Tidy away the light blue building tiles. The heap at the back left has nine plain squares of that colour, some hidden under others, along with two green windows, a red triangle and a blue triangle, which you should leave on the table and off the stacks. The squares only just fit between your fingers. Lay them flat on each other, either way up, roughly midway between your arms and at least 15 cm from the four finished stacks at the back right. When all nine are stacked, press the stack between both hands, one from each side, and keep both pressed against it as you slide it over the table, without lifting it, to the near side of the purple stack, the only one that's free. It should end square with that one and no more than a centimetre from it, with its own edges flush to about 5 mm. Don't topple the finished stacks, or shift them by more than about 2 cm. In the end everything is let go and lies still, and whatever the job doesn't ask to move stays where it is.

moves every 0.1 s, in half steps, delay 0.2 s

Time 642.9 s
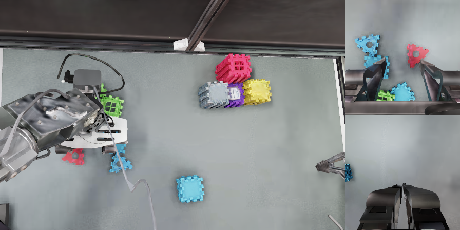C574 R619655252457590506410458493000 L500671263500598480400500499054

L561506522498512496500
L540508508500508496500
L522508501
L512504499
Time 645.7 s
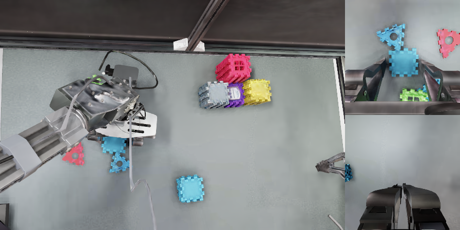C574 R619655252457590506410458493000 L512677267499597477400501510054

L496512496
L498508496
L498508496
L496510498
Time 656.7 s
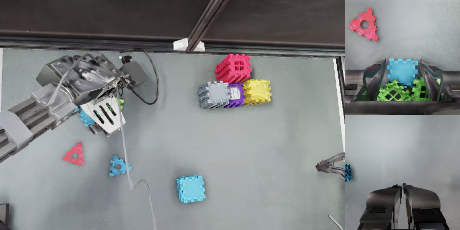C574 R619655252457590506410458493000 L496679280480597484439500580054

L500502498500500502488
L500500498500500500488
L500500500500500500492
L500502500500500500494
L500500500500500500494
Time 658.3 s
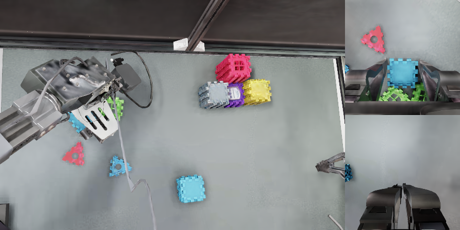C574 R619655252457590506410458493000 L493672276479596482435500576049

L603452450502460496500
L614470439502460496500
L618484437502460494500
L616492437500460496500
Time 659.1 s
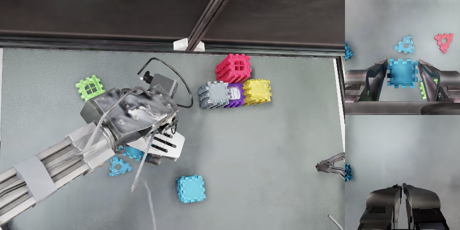C574 R619655252457590506410458493000 L522662259490596475406498533049

L614492435500462494500
L612492436500462494500
L593494445500468496500
L579496453500474496500
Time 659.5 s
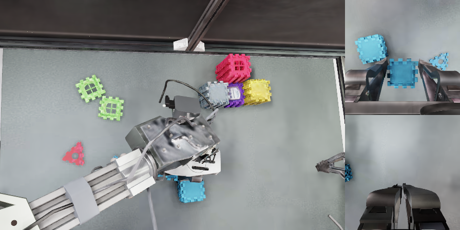C574 R619655252457590506410458493000 L541663248497597474400498506049

L560500463500482496500
L548504469502490496500
L529506478502496496500
L517508485
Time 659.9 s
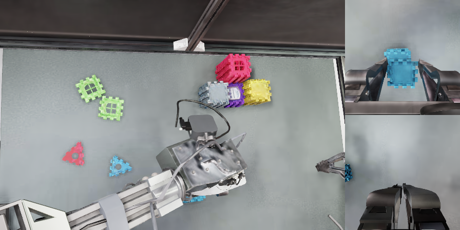C574 R619655252457590506410458493000 L552665241501597475400498491049

L506506492
L500508492
L498506494
L498504494
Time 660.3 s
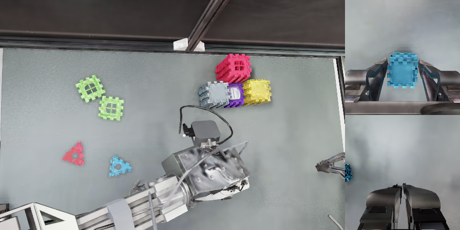C574 R619655252457590506410458493000 L554667239502597476401500489049

L500500494
L500498494
L500496492
L500496494
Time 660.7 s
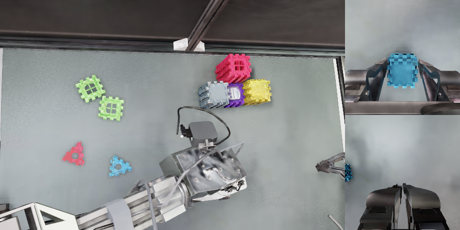C574 R619655252457590506410458493000 L554668239502597476401500489049

L502494494
L502494494
L502494494
L502494496
L502494498
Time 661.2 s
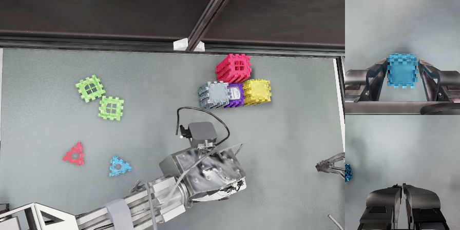C574 R619655252457590506410458493000 L554669239502597476401499489049

L502494500
L502494500
L502496500
L502496500
L502496500
L502496502
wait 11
L500500500500500500514
L500500500500500500507
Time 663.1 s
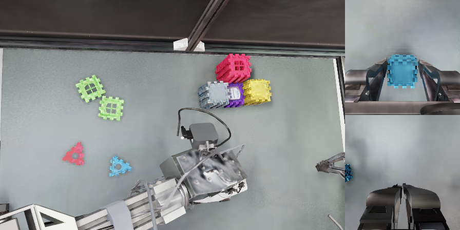C574 R619655252457590506410458493000 L554668238503597476401500489049

L500500500500500500505
hold
hold
hold
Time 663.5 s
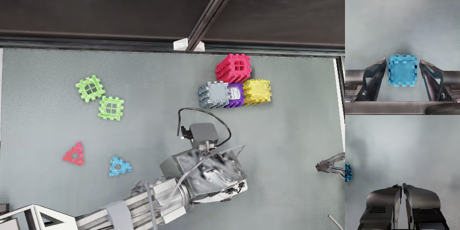C574 R619655252457590506410458493000 L554668238503597476401500489054

L500486500
L500476500
L498478498502526492500
L496488496507550486500
L492496494511582481500
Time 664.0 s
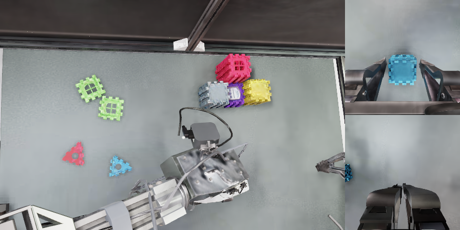C574 R619655252457590506410458493000 L554666238503597475400501492054

L487504489515604479500
L485506487517614479495
L483506487517614479495
L483506487517616481494
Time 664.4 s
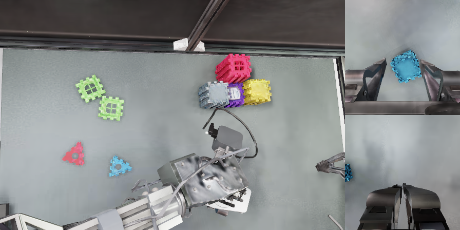C574 R619655252457590506410458493000 L554664238504598480411512545054

L483506489517616483500
L483506487519616485500
L483508487519616487500
L483506487519616489495
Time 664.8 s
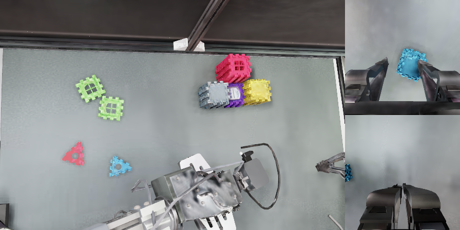C574 R619655252457590506410458493000 L552663236504599487468514594048

L483506487519618491495
L483506489518616493495
L481508487518616493500
R476504493 L479510487518616497500
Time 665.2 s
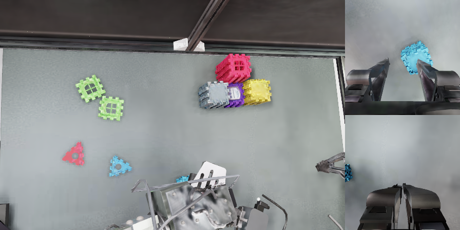C574 R619655252457590506410458493000 L550663234505600494543503590044

R455510483 L479508487520618499500
R423514473500496506500 L481510487520618501495
R406516468499494510500 L481510489520616503495
R392520466497494512500 L479510491520616505494
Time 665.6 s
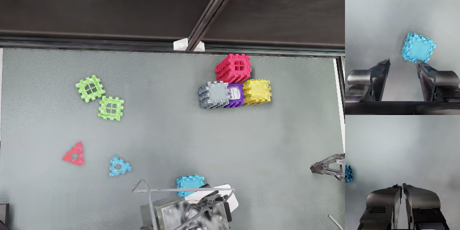C574 R614657251457590506410458494000 L548663232507600502594493535041

R382520461497494512500 L477512491520616507500
R376520461497494514500 L479512491518600507500
R376522459497494514500 L480512491516580509500
R380524461495494514500 L490530495510546507500
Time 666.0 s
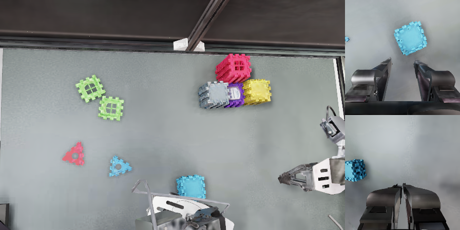C574 R597661245453588503412453493000 L546662231509599508592495461035

R382526461495496516500 L496548498504518506500
R398530466497496514500 L500566500500504506500
R414532471497496512500 L500578502498502508500
R437528480500498508500 L498570502498500508500
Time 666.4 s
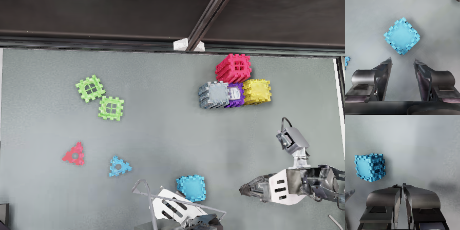C574 R577667239447585499416447492000 L546664231511599511578498438035

R455522487500500506500 L496560502498500506500
R469512490 L496548502
R475506490 L494542504
R482498491 L490532503500498506500
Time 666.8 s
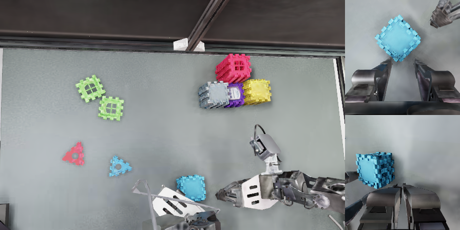C574 R568674237444583498417444492000 L548672231511599511577499437035

R488492491 L488526503500498506500
R492490494 L488522503500498506500
R492488494 L488522501498498506500
R492488494 L488520501498498506500
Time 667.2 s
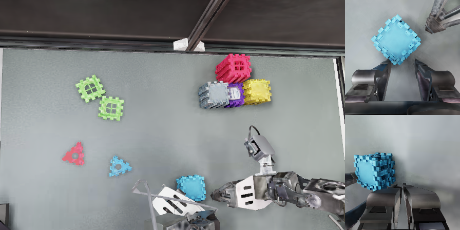C574 R566676237444583498417444493000 L548674231511599511577499436035

R494490496 L488520501498498506500
R496490498 L490516501
R496490498 L492510502
R496490500 L492508502
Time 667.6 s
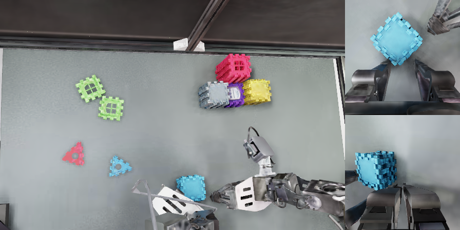C574 R566675236444583498418444491000 L548676231509599511577500436035

R498496500 L496504502
hold
hold
hold
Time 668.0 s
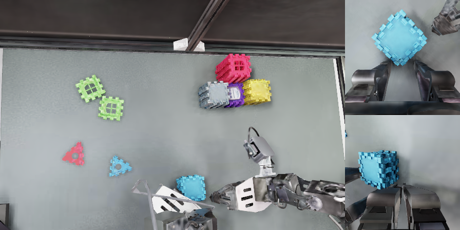C574 R565674236443582498418443491000 L547677231508599510578500437035

R502502504 L500504502
R502504506 L502506504
R506508508 L504506506
R507510510 L506506508
R509510511 L508504506
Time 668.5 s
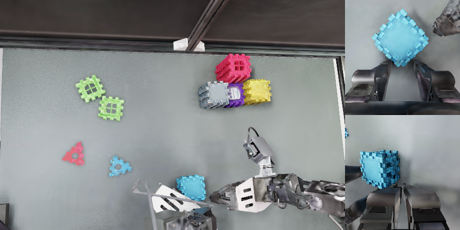C574 R565674236443582498419443490000 L547678231507599510578501437035

R511514511 L510502507
R511514511 L512498505
R512514509 L512498503
R514516509 L508498504
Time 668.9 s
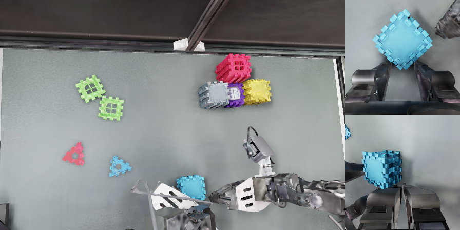C574 R564674236441581498420441490000 L546679232507599510578501437035

R514516509 L508498502
R514516509 L508498502
R510514507 L506498502
R508510502 L504498502
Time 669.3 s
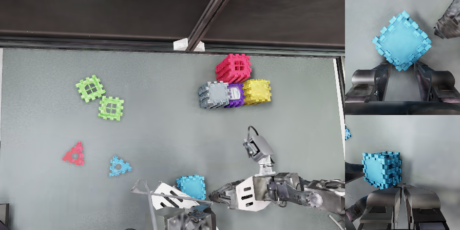C574 R565674236442581498419442490000 L547679232507599510578501437035

R506506500 L504498502
hold
hold
hold
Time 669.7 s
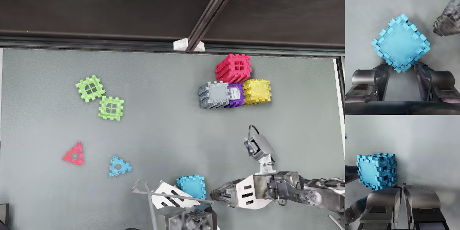C574 R566675237443582498419443491000 L548679232508599510578500437035

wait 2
R494500504 L504498502
R490502505 L507498510
R486502507 L509500513
R479498509 L507502514
R473496508 L507500512
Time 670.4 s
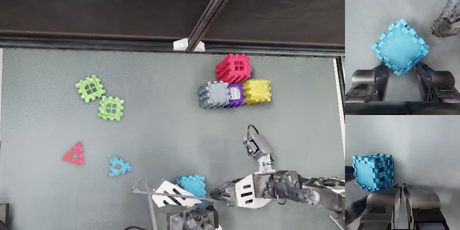C574 R566677237444583498418444490000 L549679234508599510578500437035

R471496508 L506502508
R473496508 L504502506
R473496510 L504500504
R481494511 L504500504
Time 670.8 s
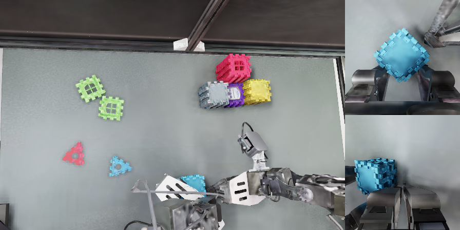C574 R563677239444583498418444490000 L550679236508599510578500437035

R489492509 L504500506
R495492512 L508500508
R499492514 L509500513
R503492518 L513500517
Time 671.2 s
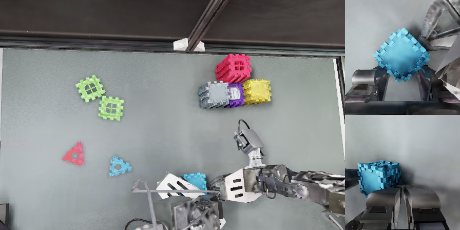C574 R562678240444583498418444491000 L550679237508599510578500437035

R505492518 L515500517
R509494519 L519500519
R509494521 L519500519
R509492521 L521498519
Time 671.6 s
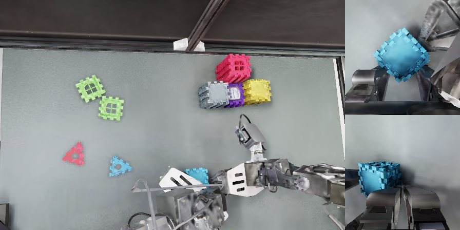C574 R563678243444583498418444490000 L552679240507599510578501437035

R511494521 L521500519
R511492521 L521500519502500496500
R511494519 L521498519
R511494521 L521500519
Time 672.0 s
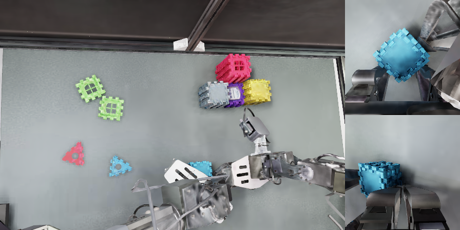C574 R565678247444583498418444491000 L554679243507599510578501437035

R511494521 L521500519
R509492519500502502500 L521500519
R509494519 L521500517500500498500
R509494519500502502500 L521498517
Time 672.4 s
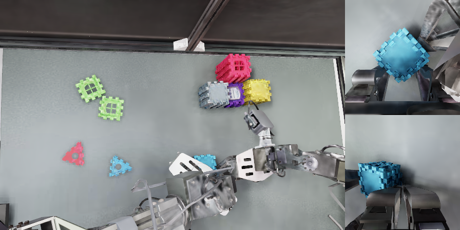C574 R568678251444583498418444491000 L557679247507599510578501438035

R509492519 L521500517
R511494519 L521498517
R511494517500502502500 L521500517
R511494519 L521498517
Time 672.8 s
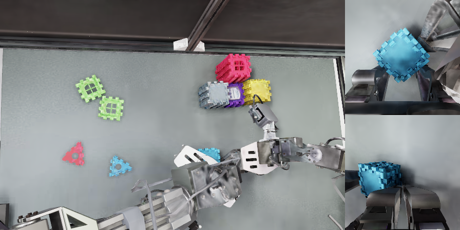C574 R570678254443582498418443492000 L559679251507599510579501438035

R509494519500504502500 L521500517
R509494519 L521498517
R511494517 L521498515500500498500
R509492519 L521498515
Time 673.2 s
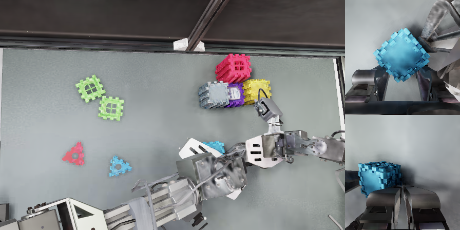C574 R573678258443582500418443494000 L562679255507599510579501438035

R509492517500502502500 L521498517
R511494519 L519500515502500498500
R509494517502502502500 L519500517
R509494517 L519500515
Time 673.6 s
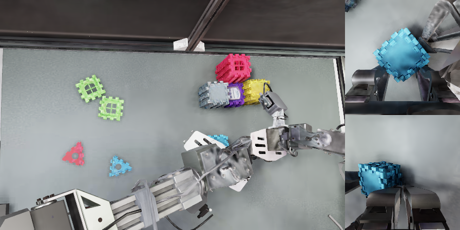C574 R575678261443582500418443496000 L564679258507599510579500439035

R509494517 L521500515
R509494517500502500500 L519500515502502496500
R509496515 L519500515
R509494517 L519500517
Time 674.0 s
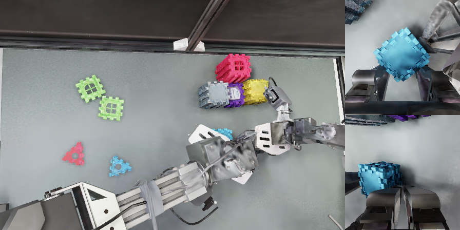C574 R577678265443582501418443496000 L566679262508599511580501439035

R509494519500502502500 L521498515502500498500
R507492518 L519500515
R507494516500502502500 L517500515
R507494516 L519500515502500498500
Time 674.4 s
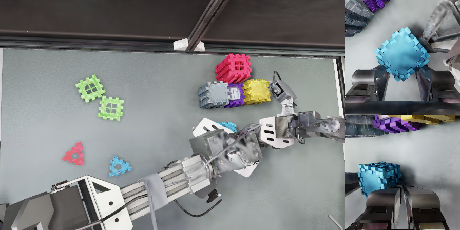C574 R580678269444583502417444498000 L569679265509599512580500440035

R509494517500502502500 L517502517
R509494517 L517500515
R507494514 L517500515502502498500
R507494516502500502500 L517502515
